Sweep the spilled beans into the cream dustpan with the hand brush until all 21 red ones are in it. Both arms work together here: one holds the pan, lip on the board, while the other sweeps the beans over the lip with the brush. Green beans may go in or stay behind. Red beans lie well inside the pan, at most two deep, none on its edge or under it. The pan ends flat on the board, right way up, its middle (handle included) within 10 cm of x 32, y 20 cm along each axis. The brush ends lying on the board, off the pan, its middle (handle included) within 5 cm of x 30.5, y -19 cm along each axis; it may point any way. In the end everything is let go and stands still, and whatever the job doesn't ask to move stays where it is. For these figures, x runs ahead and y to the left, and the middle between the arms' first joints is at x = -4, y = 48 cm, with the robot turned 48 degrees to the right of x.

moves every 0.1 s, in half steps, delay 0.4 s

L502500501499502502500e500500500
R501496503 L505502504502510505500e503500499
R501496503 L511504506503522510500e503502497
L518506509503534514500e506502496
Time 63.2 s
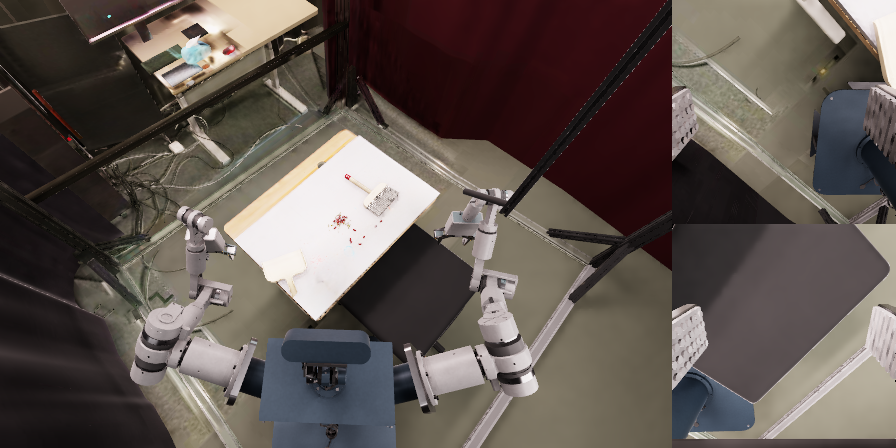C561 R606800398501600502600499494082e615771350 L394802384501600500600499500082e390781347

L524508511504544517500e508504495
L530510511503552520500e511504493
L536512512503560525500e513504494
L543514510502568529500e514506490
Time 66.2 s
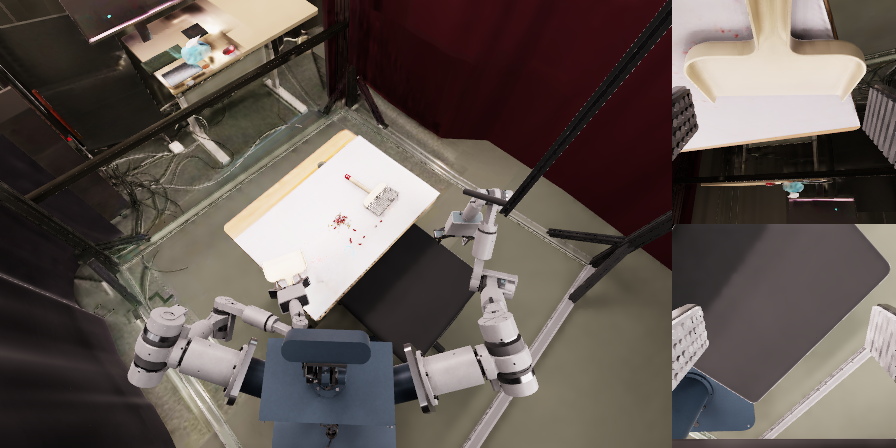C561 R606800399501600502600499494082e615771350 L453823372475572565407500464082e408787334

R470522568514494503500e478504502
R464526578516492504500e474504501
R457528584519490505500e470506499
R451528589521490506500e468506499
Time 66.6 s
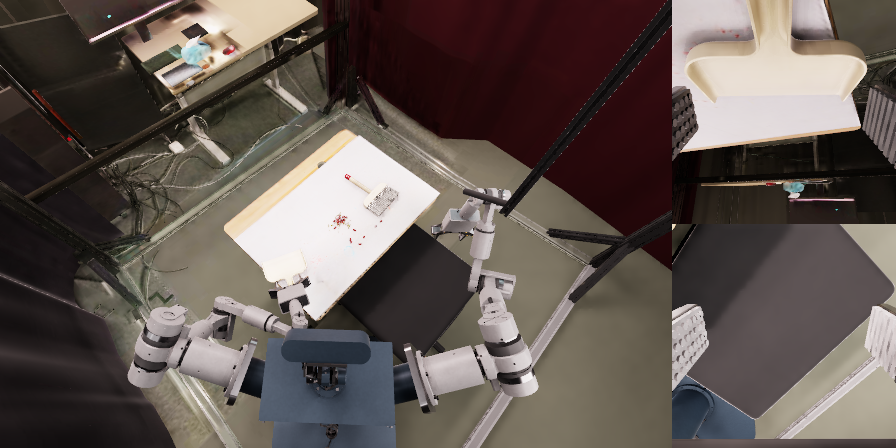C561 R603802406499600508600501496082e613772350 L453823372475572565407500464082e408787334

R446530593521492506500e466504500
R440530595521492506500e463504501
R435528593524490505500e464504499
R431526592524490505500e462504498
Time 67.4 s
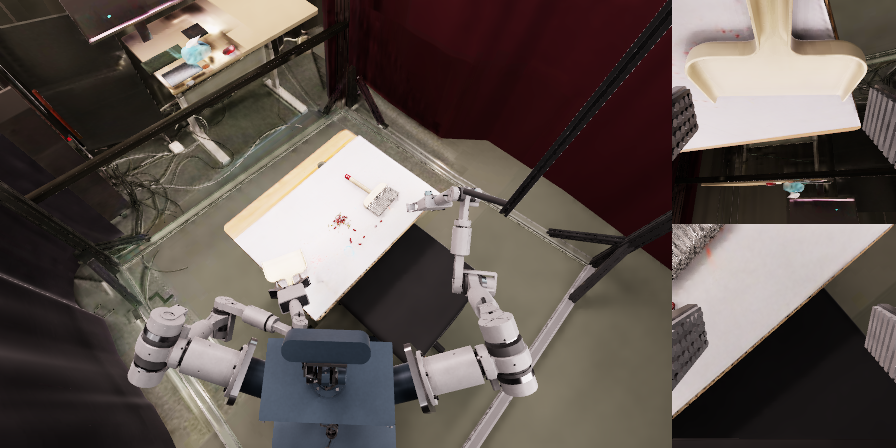C561 R583814445490592539599506510082e601774350 L453823372475572565407500464082e408787334

R425512563525492503500e464502495
R428508554523492502500e465502495
R431508547521494501500e467500496
R433504541521494501500e470498495
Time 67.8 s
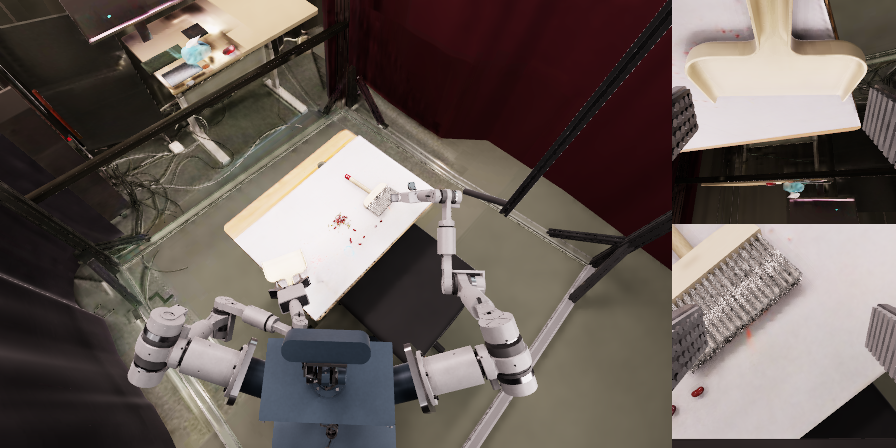C561 R568817463485582555598506517082e593774350 L453823372475572565407500464082e408787334

R439502532519494501500e472498496
R448500525515496501500e475498497
R454500519513496501500e479498499
R462498516511496500500e484498498
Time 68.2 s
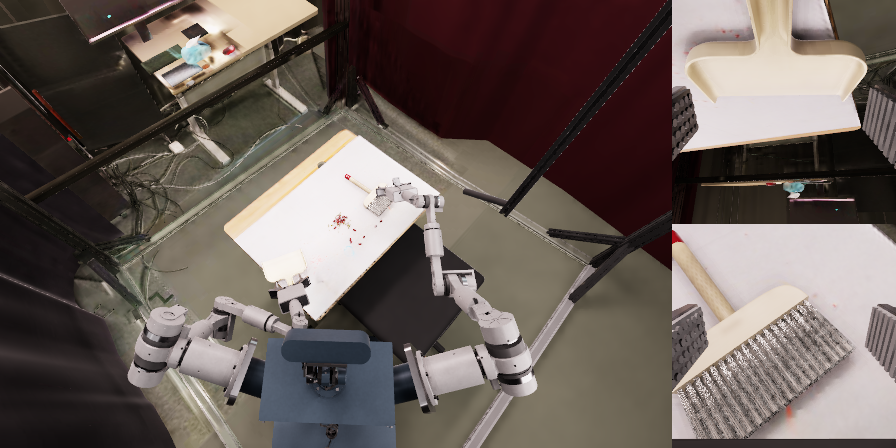C561 R554819476481571568597503523082e586774349 L453823372475572565407500464082e408787334

R473500509506498500500e488498498
R485500505e492500499
R493500502e496500499
hold
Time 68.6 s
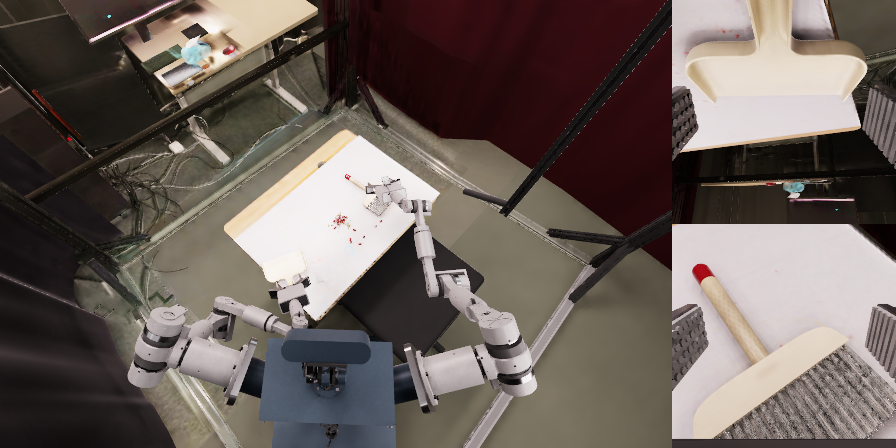C561 R544818481479563575596501526082e581774348 L453823372475572565407500464082e408787334

hold
hold
hold
R501504498500500500486 L500504500500500500493
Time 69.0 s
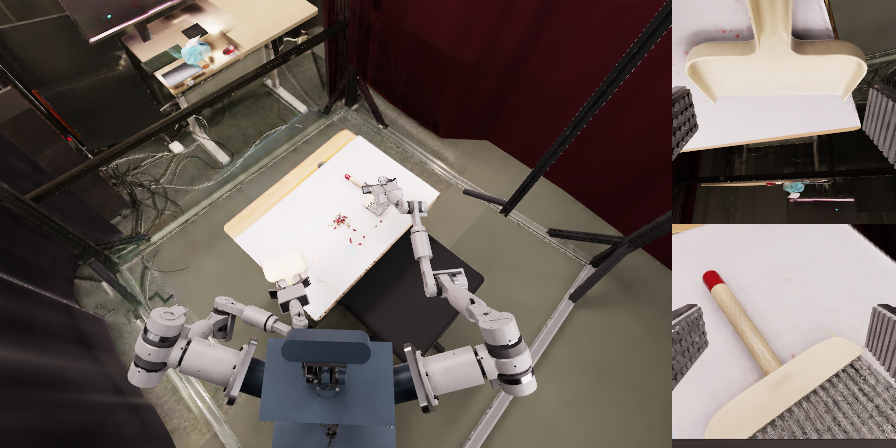C561 R541818482478561576596500527082e579773348 L453823372475572565407500464082e407787334

R501508498500500500486 L501510498500500500493
R500516496496500499475 L501518496500500500488
R500524494494500498488e517494511 L502524494500500500493
R500524494494500498479e521494512 L502526494500500500490
R504524495494498498487 L502526494500500500493
R502524494494500498478 L501528496500500500491
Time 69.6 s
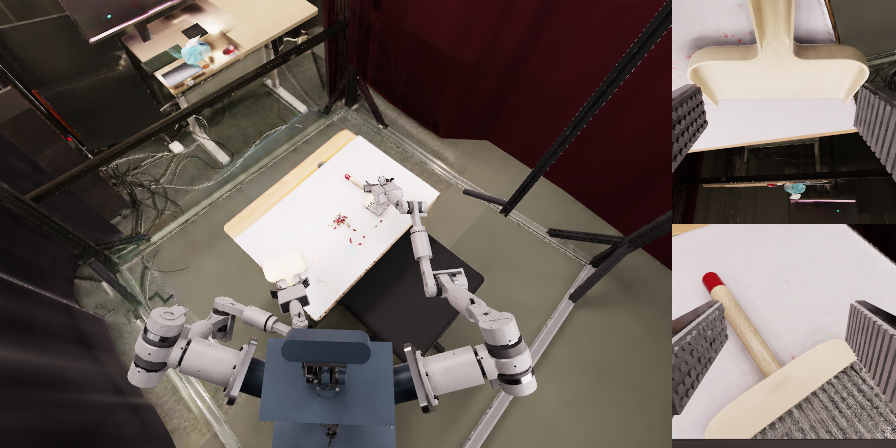C561 R541819482479561576596500527063e580773349 L454824371476572565406500465074e407787334

R502524494493500497488 L501528496e497496507
R500524494493500497481 L499528497499500502492e498496510
R500522496494500498492 L499526502501500503495
R500524496496500499495e515492510 L500524500502500501460
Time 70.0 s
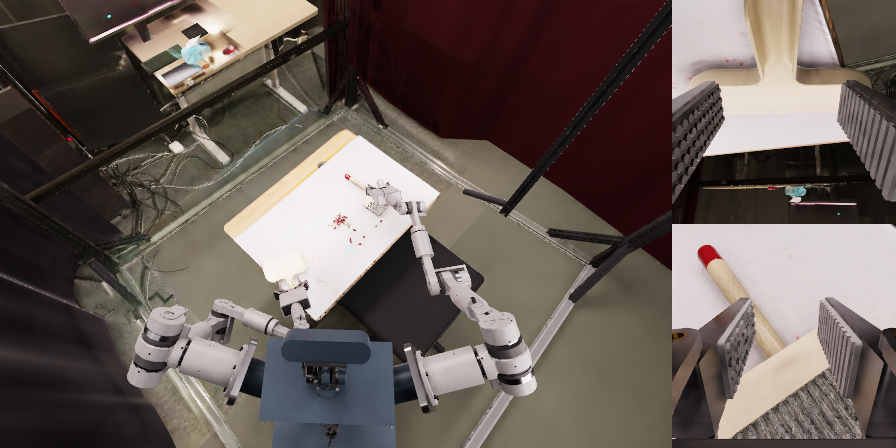C561 R541825480479565573596500527035e582772350 L454830370476572565406500465060e406788332

R501526498e518492509 L500522500500500500460
R506526500 L498514499500500500460
R505524498 L500504500500500500476
R513516494 L499504497500500500476
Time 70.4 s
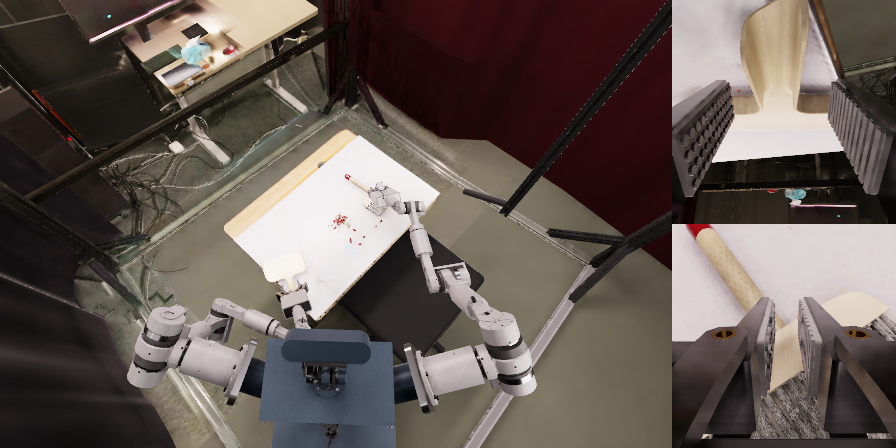C561 R540830479480569570596500527013e581771351 L455835370475572565406500465046e406788333

R520508493 L498500499500500500476e501492515
R526506488 L498498499e502490518
R528504487 L502492501
R530506488 L502486501
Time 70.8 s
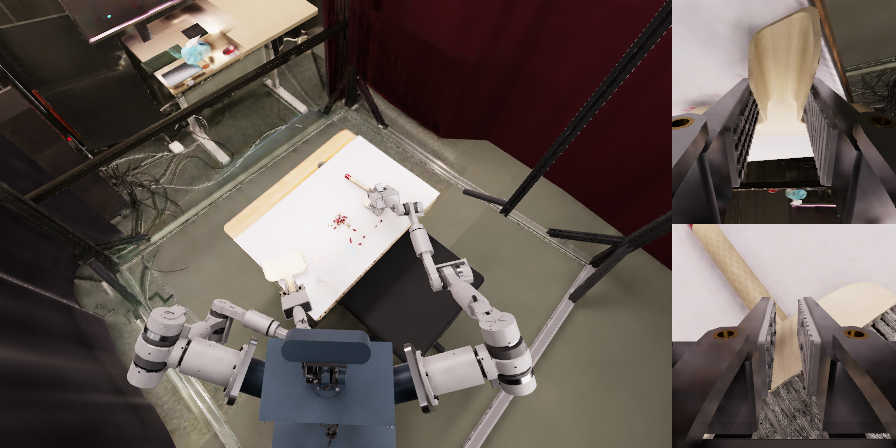C561 R540833480480568570596500528012e584770352 L455837370475571566406500465025e405788333

R530506490e533510493 L502480501500502500490
R530504490e533508493 L511484504501512498490
R530504488 L521492506501520498490
R528506487 L522496509500524500490
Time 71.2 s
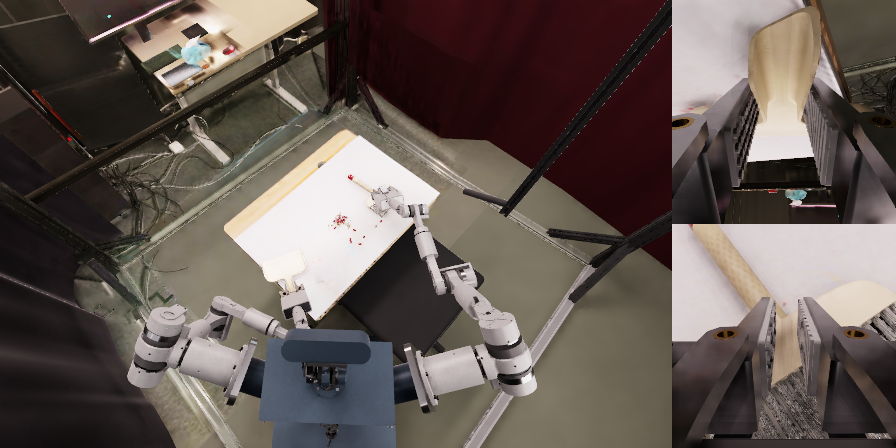C561 R545833478479568571596500528013e587773350 L454837370475572565406499465025e405787335

R530504488 L526498510500528500490e483482534
R530506488 L525498512500528500490
R530504490 L525498512502528501490
R527504485 L525498512502528501490
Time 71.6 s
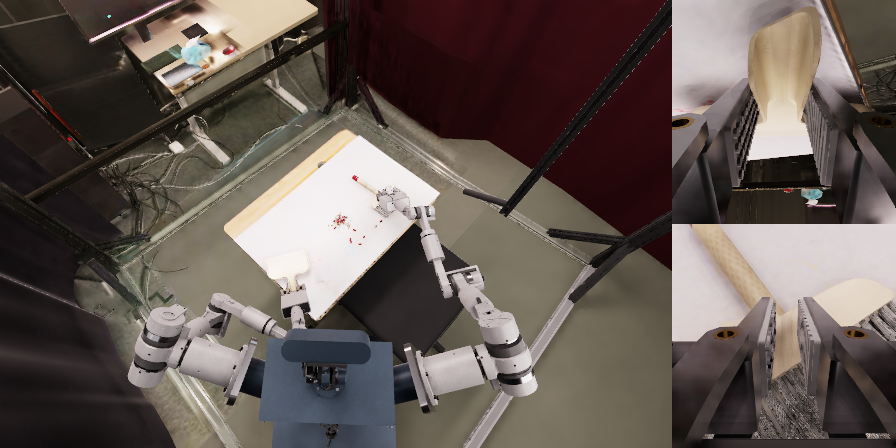C561 R550833476479568571596500528013e593775348 L457834370482572567403500475025e404785337

R524506481 L524500511500528500490
R521506478 L524498511500526500490
R520504475 L524498511502526501490e473488515
R520506475 L526500510500526500490e472488511
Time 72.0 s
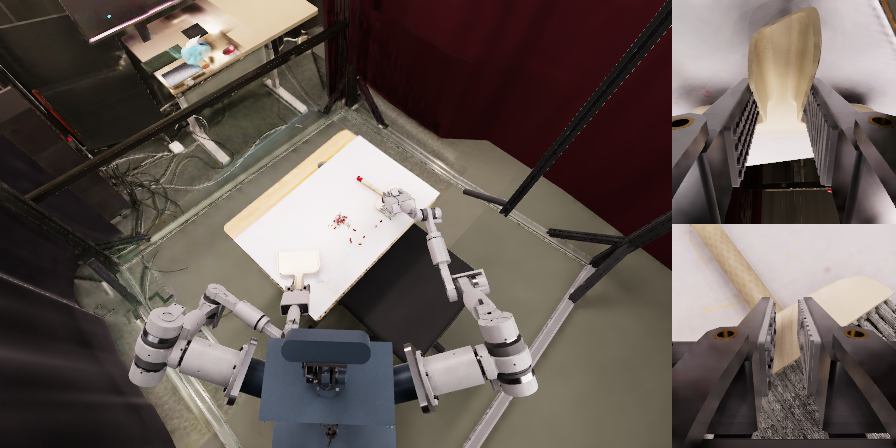C561 R556833474479568571596500528013e597777346 L463834372497572569400500496025e400782344

R520506475 L521504508497524501490
R518506475 L512510507495516502490
R518506475 L506514507492508503490
R518504475 L501512503495502502490e490504492
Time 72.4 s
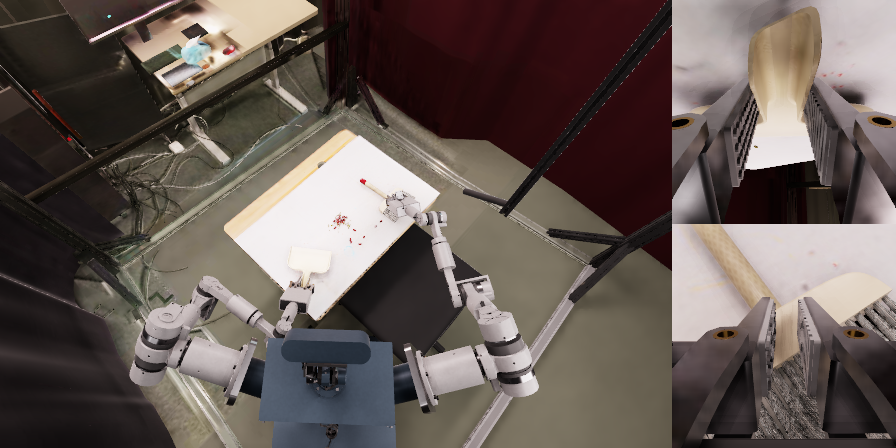C561 R560833469480568571596500528013e602781341 L470834375513572568402500519025e394777349

R519504473 L499508502497500501490e490510486
R518504475 L499506497
R520506475
R518506475
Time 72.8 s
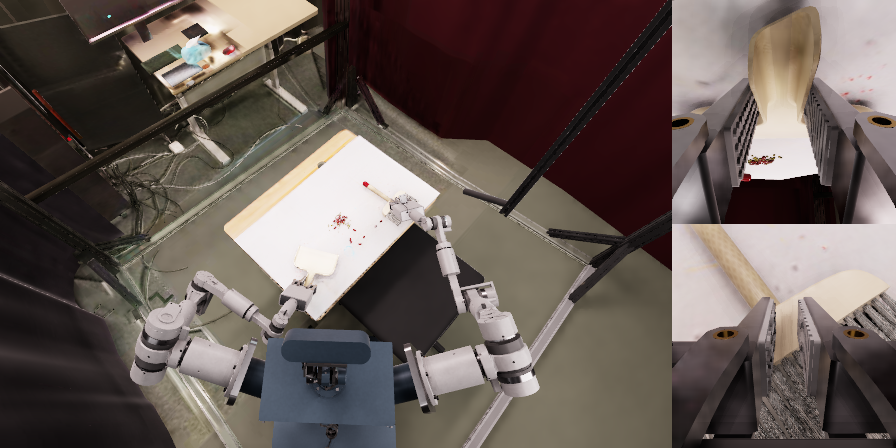C561 R563833465480568571596500528013e605783337 L472836375518575564404500527025e391775351

R518504475
R518506475 Le491512484
R520504475 Le490514481
R521506474
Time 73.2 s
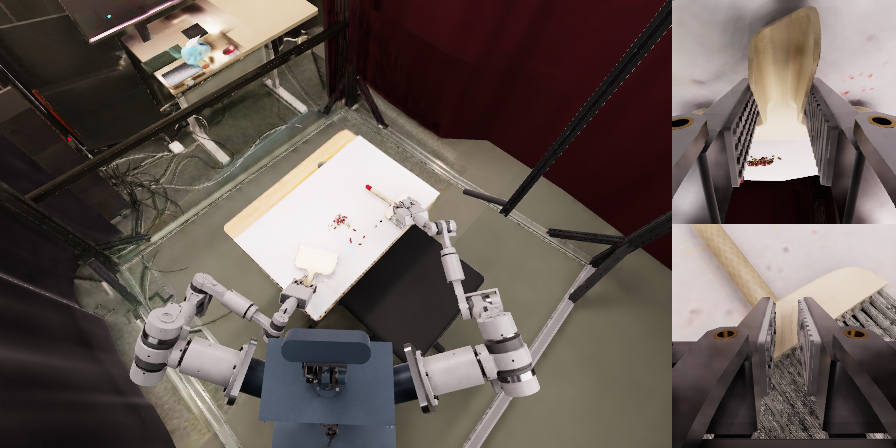C561 R567833460480567571596501527013e609785333 L472836376517575564404499527025e390776350

R519506473
R516502476
R516500480
R509490486 Le492512482
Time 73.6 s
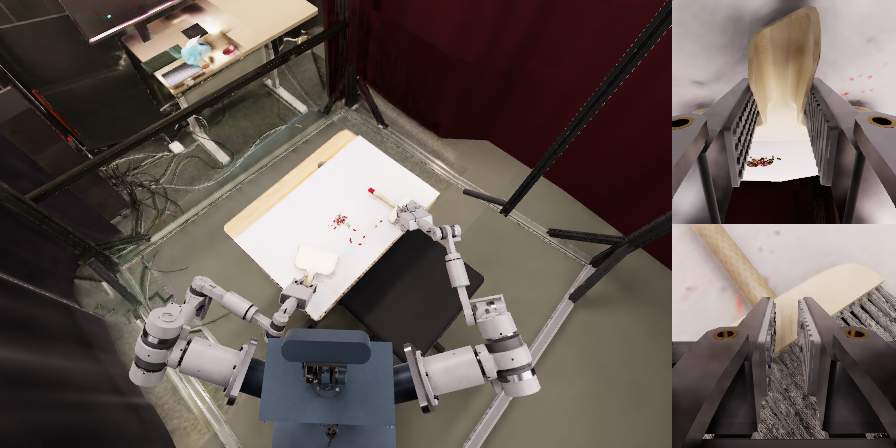C561 R570833456480567571596501527013e612787328 L472836376517575564404500526025e389778348

R505484493 Le491514479
R503488499
R500488500497496497512
R497484501494492493512
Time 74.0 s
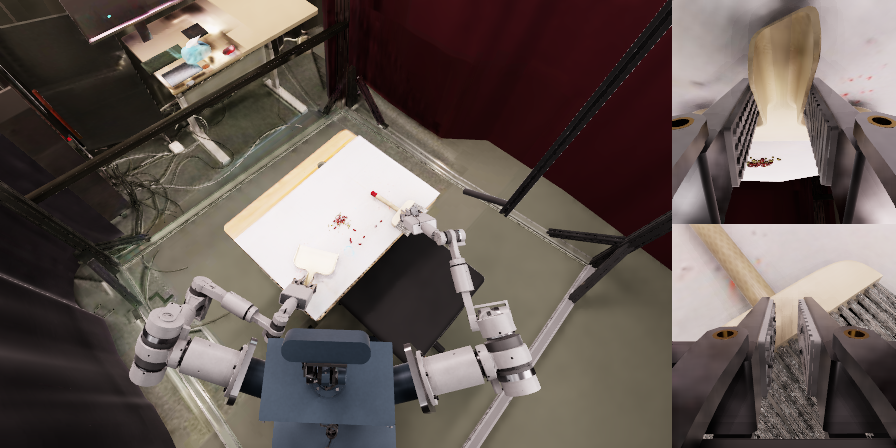C561 R573833451480568570596500527013e615788325 L472836376517575564404499527025e389778348

R499486504496494494509
R498488506492488486514 Le492512482
R494490504487480478512 Le493512480
R497488507492488486509
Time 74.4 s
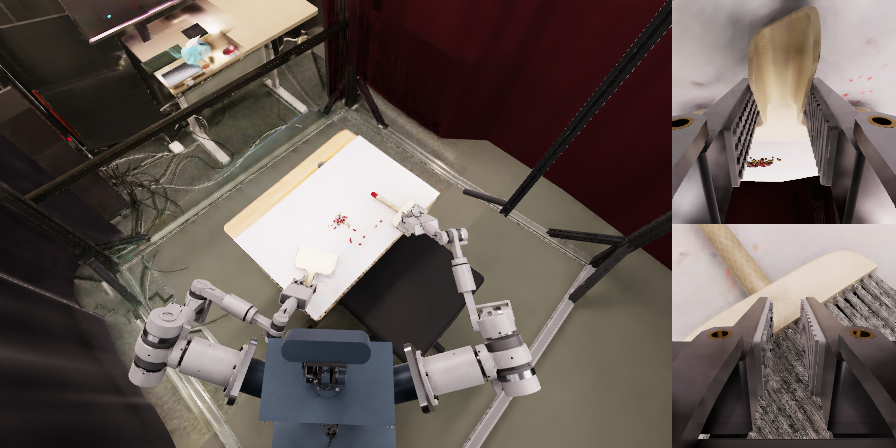C561 R574832449480571568596499529019e617787326 L472836376517575563404499526025e389779346

R497488507492488486514
R496494505487482482513
R497492507492486486510
R497490507494488487514 Le494510483
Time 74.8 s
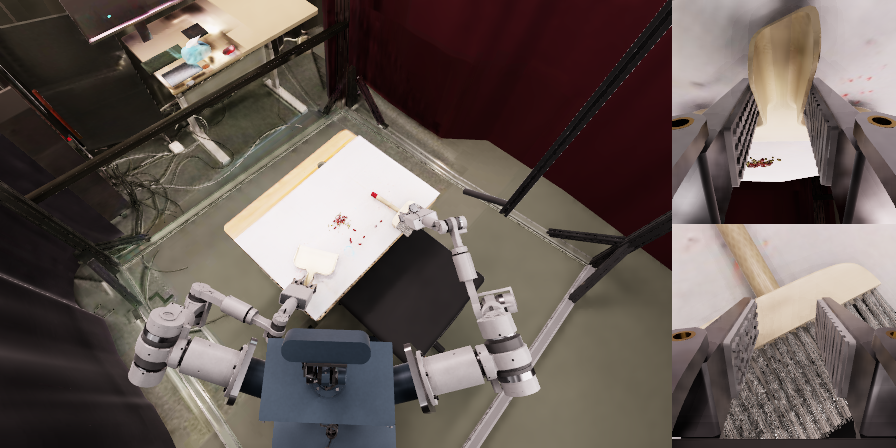C561 R573829450482577561592491539033e618782334 L472837376517575563404500526025e388781344

R494492504491486484513 Le493512480
R495490507490488486510
R495490507495492492500
R497494503495492492513
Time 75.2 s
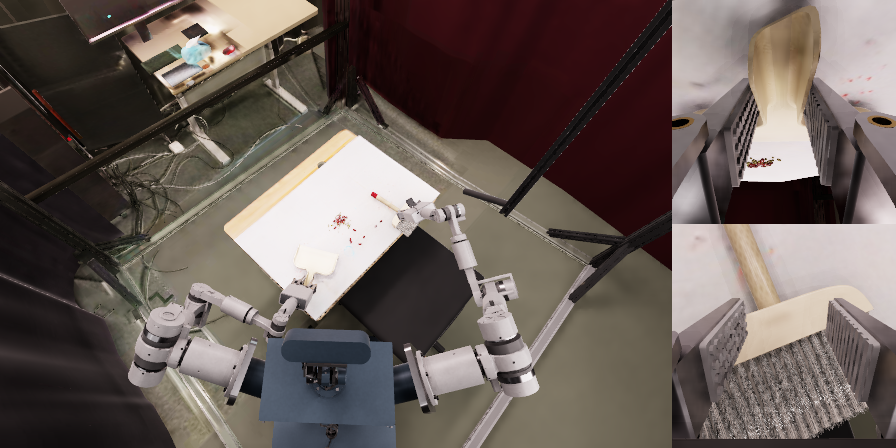C561 R573828451484583554586485549047e618776343 L472836376517575564404499527025e388781343

R497496501493490489513
R499498502493490489510
R496494505495492492500 Le494510481
R497494503495492492500 Le493512478
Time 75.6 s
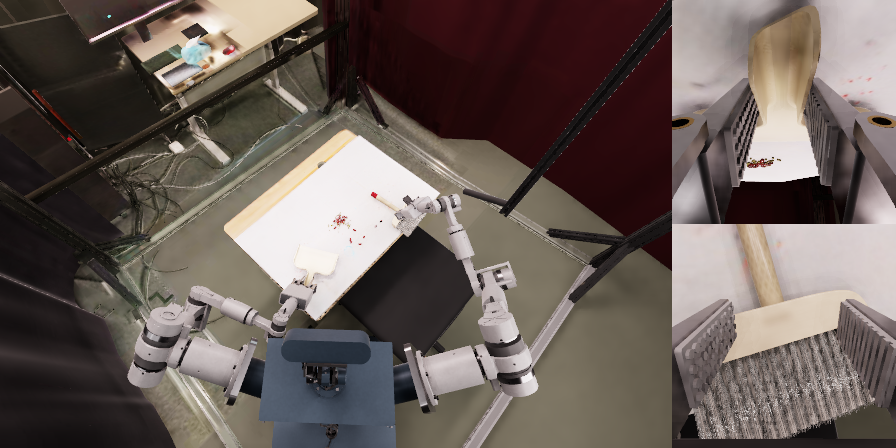C561 R572827451488587548580481556058e616771349 L472837376517575563404499526025e388782341

R497494503495492492512
R499496504495492492512
R497494503495492492510
R497494503495492492500
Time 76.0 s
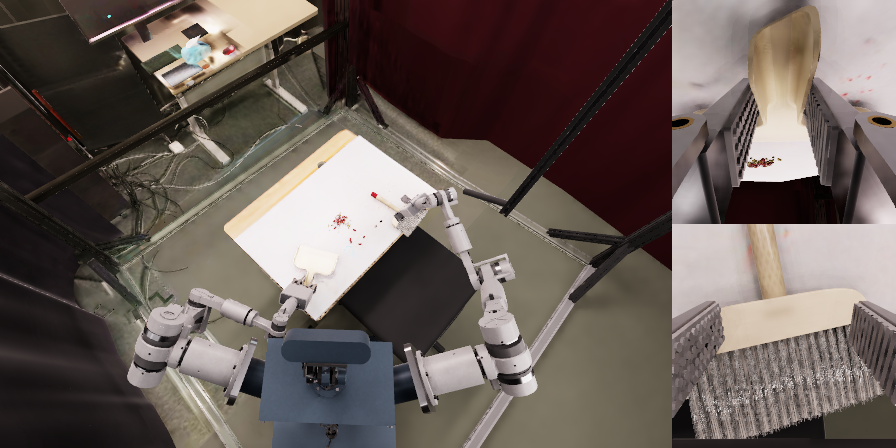C561 R571827451491590542575478563068e614767354 L472837376517575563404499527025e387783340

R497494503495492492500
R497496503497494492500 Le496510483
R497496503497494492500 Le494510481
R497496503495492492500
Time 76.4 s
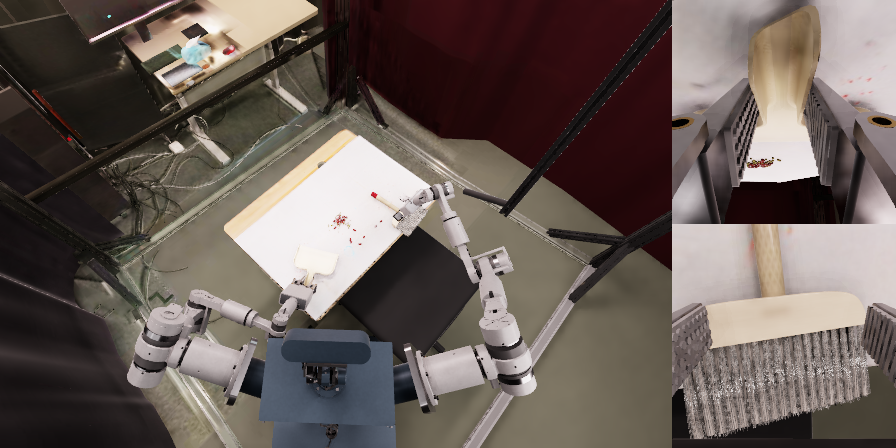C561 R571826452495592538569476568079e612763358 L472837376517575563404499527025e387784339

R497494503494492493500
R497496501
hold
hold
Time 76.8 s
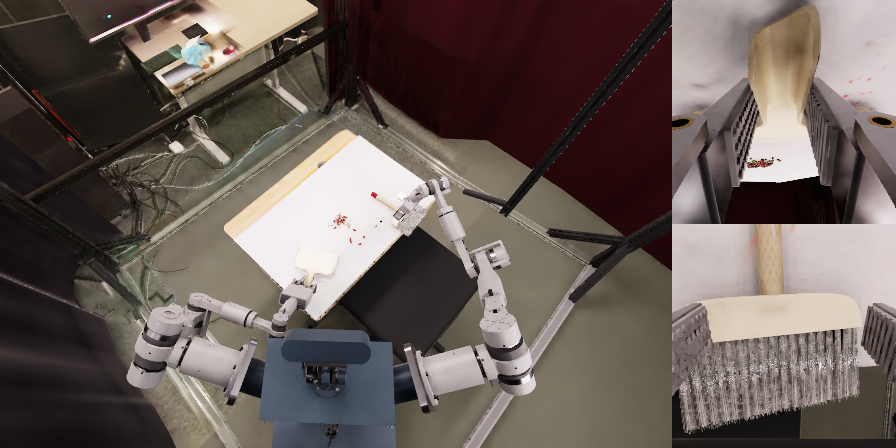C561 R571826452499594535564474572079e609759361 L472837376517575563404499527025e387785337

hold
hold
hold
R497502503
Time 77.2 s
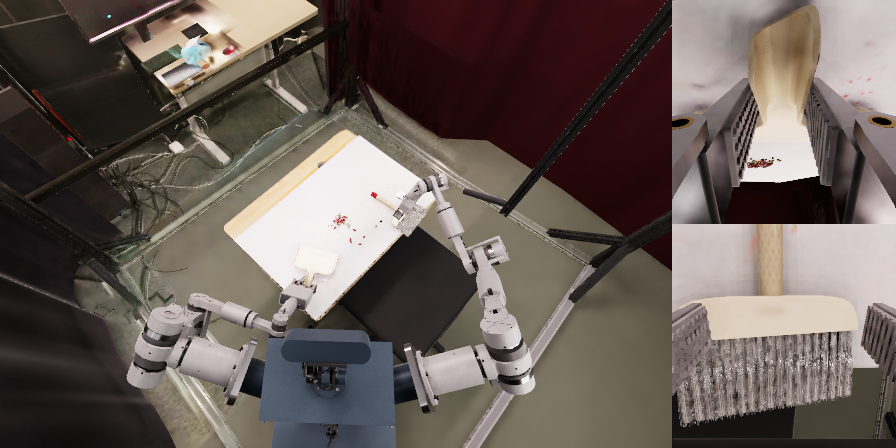C561 R571825453500594533562474575079e608757363 L472837376517575563404499527025e387785336

R493504506502500501500
R488506510503498503494
R482508514503498503494
R481510516503498503491
R479510516503498503495
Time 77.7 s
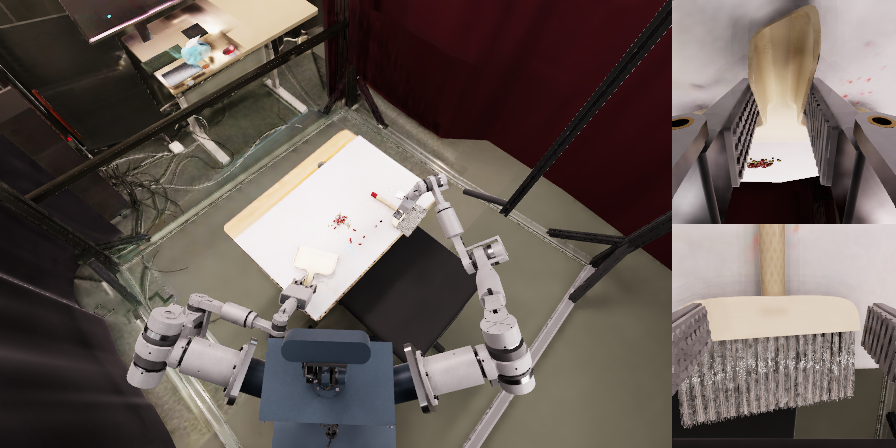C561 R571825453500594533562474575079e607757363 L472837376517575563404499527025e387785336

R482510514503498503494
R479510516503498503495
R481512516502498505493
R479512516
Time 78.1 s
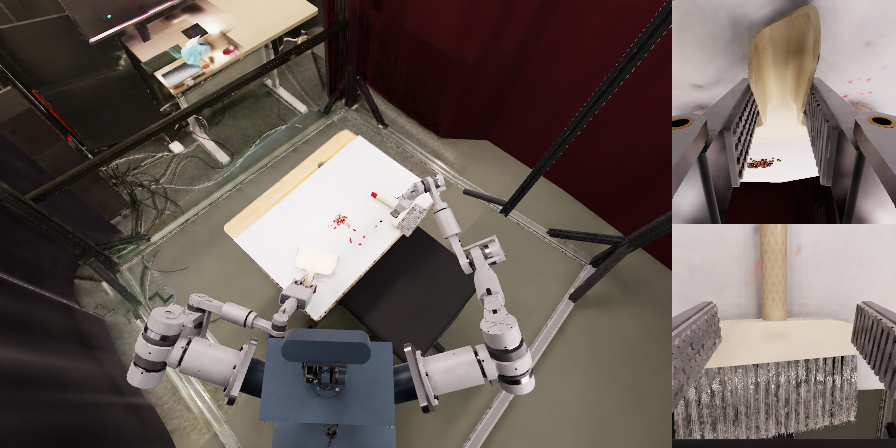C561 R567828456497594535561474575070e605757363 L472837376517575563404499527025e387785336

R481510516501498503494
R479508516503498503500
R480510514503498503493
R480512514503498503495
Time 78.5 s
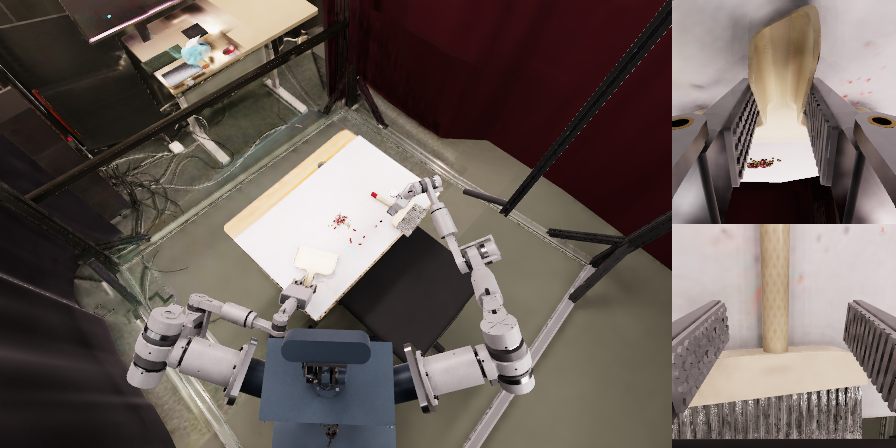C561 R563830459494593537561474575062e602757364 L472837376517575563404499527025e387785336

R485516511503500503492
R492520505501500503495
R497526501500498500492
R500528500500500500495
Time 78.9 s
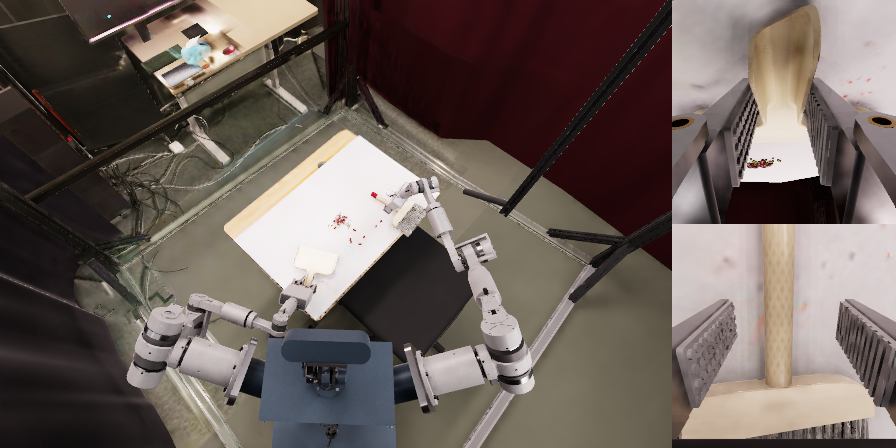C561 R559832463491592539560474576054e598756364 L472837376517575563404499527025e387785336

R500524500500500500460
R500518500500500500460
R500510500498500499469
R500504500498500499481
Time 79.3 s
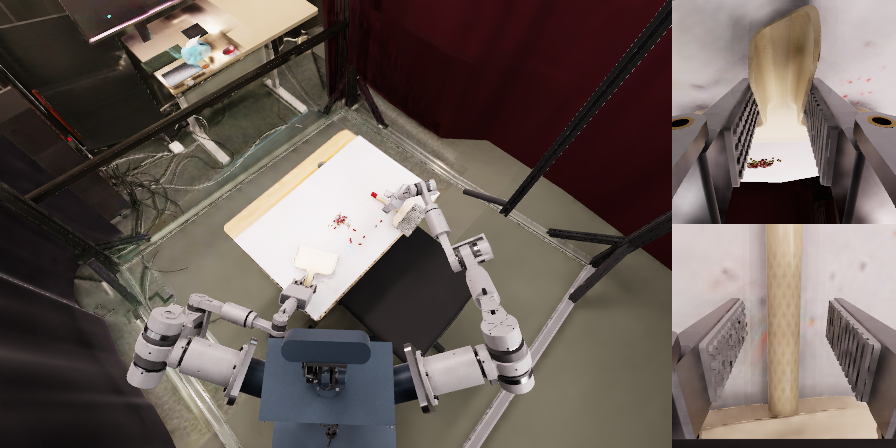C561 R557836464490591540560474576044e596756364 L472837376517575563404499527025e387785336

R498500499500500500482
R501500498500500500482
R501496498
R500490500
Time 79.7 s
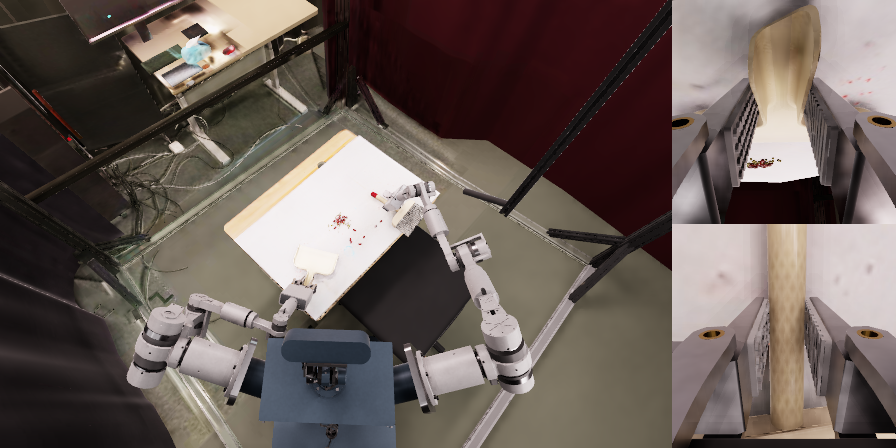C561 R557838465490591540560474575019e595756365 L472837376517575563404499527025e387785336

R499480502
R500474500
R502472501
R502472501
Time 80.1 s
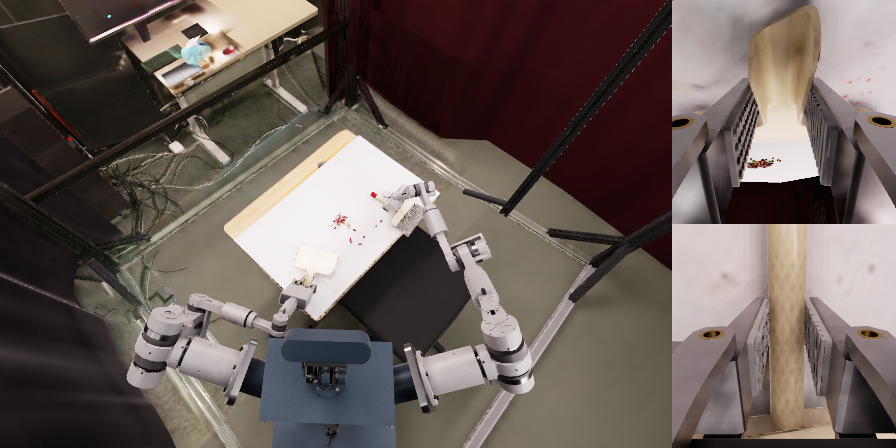C561 R556838464490591540560474575019e595756365 L472837376517575563404499527025e387785336

R500472500
R499472502
R501478503
R501482503
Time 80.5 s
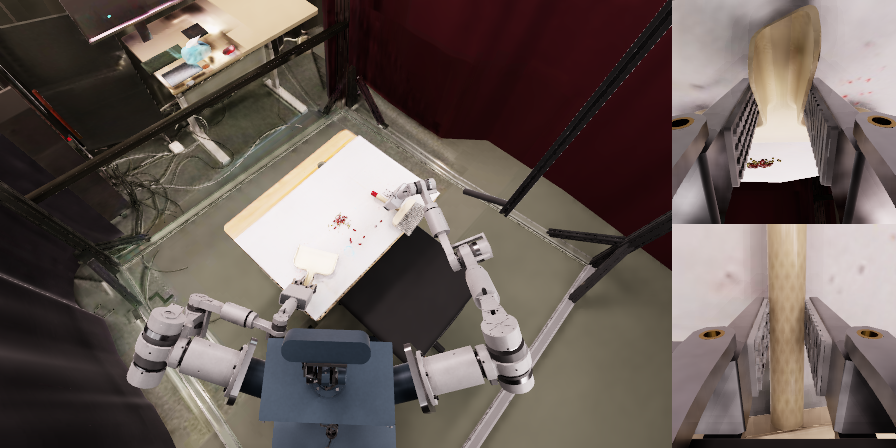C561 R557834464490592539560474576019e596756365 L472837376517575563404499527025e387785336

R500490500
hold
hold
hold
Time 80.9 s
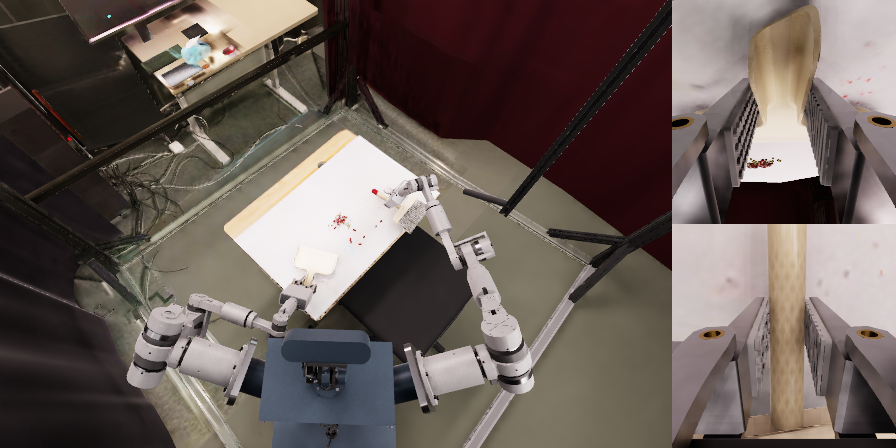C561 R557829464490592539560474576019e597755365 L472837376517575563404499527025e387785336

R501500498500498500490e503502499
R498502493498494499490e504502500
R495506490499486497490e506500500
R496508483497480497490e511498500
R496510477495474496490e512496502
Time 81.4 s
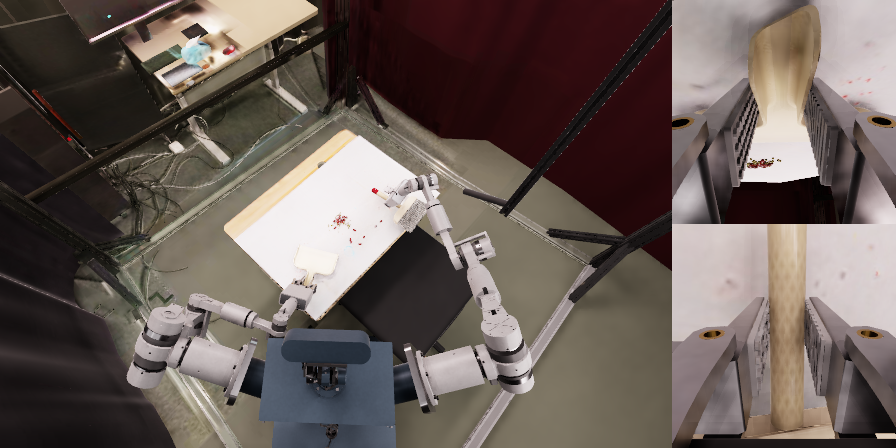C561 R557828464490591539560474576019e597754366 L472837376517575563404499527025e387785336

R493510474493468495490e512494502
R492510469493464495490e512494502
R492508465493462495490e516494502
R493508463495458496490e519494501
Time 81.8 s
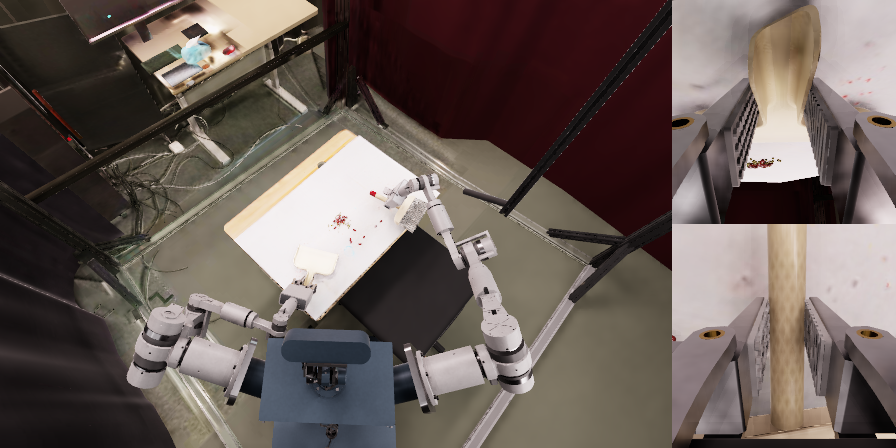C561 R555829462487592536550474583019e599754366 L472837376517575563404499527025e387785336

R494508459495454496490e521494501
R497508458494454498490e521492501
R495506457496452500490e521492501
R497502458497452501490e523492500
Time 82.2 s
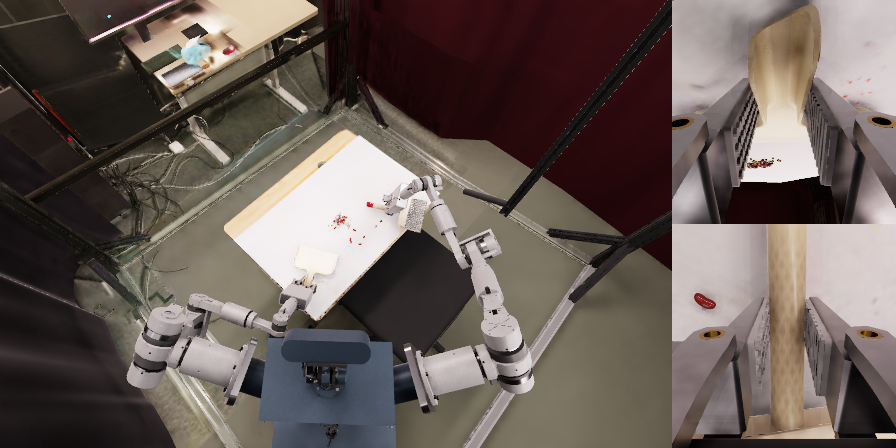C561 R554832454481594527524478595019e602753366 L472837376517575563404499527025e387785336

R497500456497454501490e522492500
R499500457499454504490e521492501
R499498459500454506490e521492501
R500496461500458506490e519492501
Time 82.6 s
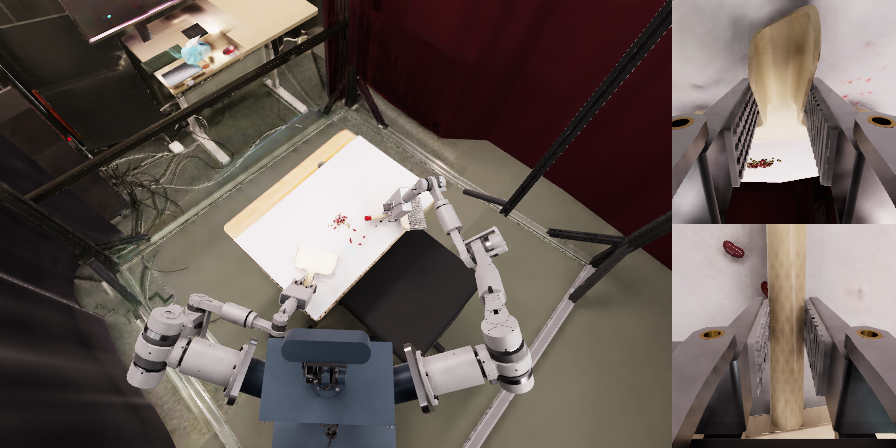C561 R552833443473595514484481597019e607751366 L472837376517575563404499527025e387785336

R501496464500462506490e515492501
R501496468502464507490e515492501
R500494472502468507490e513494501
R500494477502474507490e511494500
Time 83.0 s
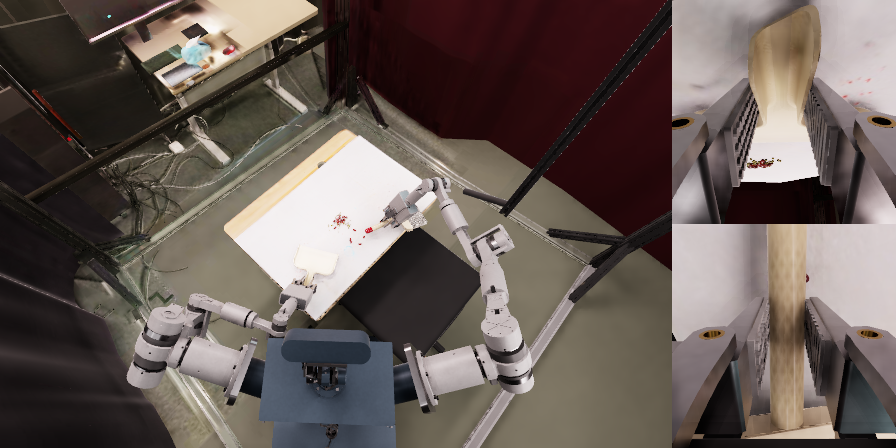C561 R551832436467594505456480588019e610750367 L472837376517575563404499527025e387785336

R501494481502480505490e511496500
R501496485500486504490e506496500
R501496492499492502490e502498501
Re500500500
